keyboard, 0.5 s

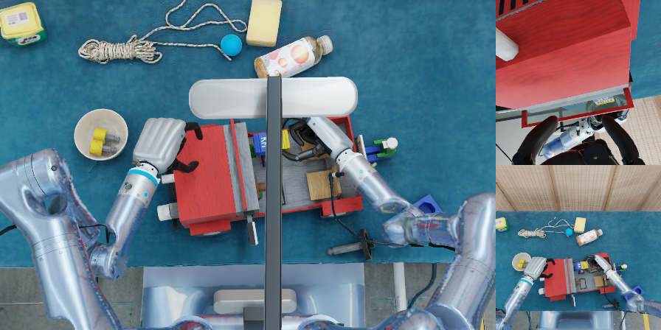R 72 1229 361, -99 0 -15, -15 0 99, 39, tips -33 96 116, -52 126 135, -53 87 95, -55 85 65, -70 83 53. L -100 1163 323, 76 65 -4, 16 -13 98, 43, tips 24 96 121, 45 127 140, 38 76 82, 48 75 63, 62 70 51. Camera 1346, 0 97 25, 100 0 0

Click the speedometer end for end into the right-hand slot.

R> x39 L> a55 f19 s26 k3 q10 l3 x9 thumb -1 1 -2 index 0 -4 -1
